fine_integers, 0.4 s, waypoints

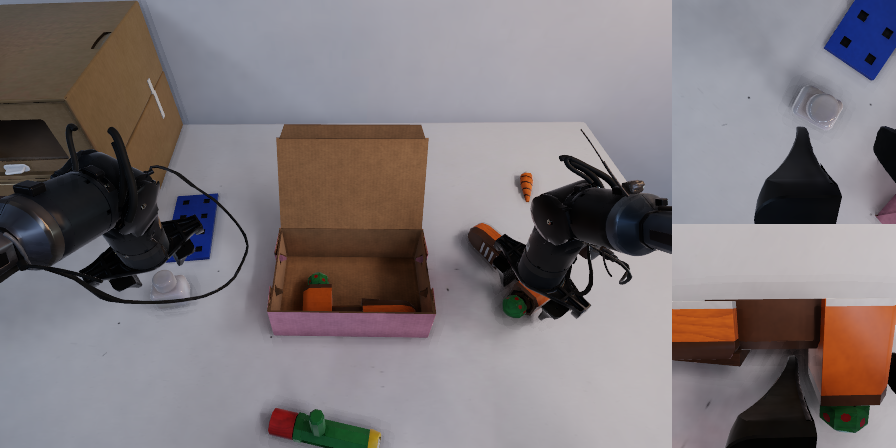R 331 -262 29, 9 -15 -98, -85 -53 0, 65. L 333 286 115, 26 22 -94, 61 -79 -1, 52. Camera 10 31 575, 65 1 -76, -1 -100 -1
33146,-26154,2917,26677,-14703,2302,6453,33304,28630,11496,-28223,-9563,-4859,5226

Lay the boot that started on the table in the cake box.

33285,-26175,4466,26760,-14739,2449,3194,34411,29417,8128,-28050,-9975,-4874,5156
